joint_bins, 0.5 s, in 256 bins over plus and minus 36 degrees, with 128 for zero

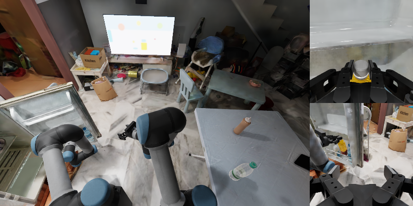R joints -154 -44 124 -227 -60 -18, 437 246 774, 44 77 -47, 87 -50 0, 85. L joints -141 -4 89 -253 -108 5, 512 745 582, 91 35 -20, 36 -93 -2, 27. Camera -115 -9 1678, 69 2 -72, 5 -100 3

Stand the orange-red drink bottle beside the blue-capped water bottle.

128 128 128 128 128 128 254 128 126 123 153 127 129 1
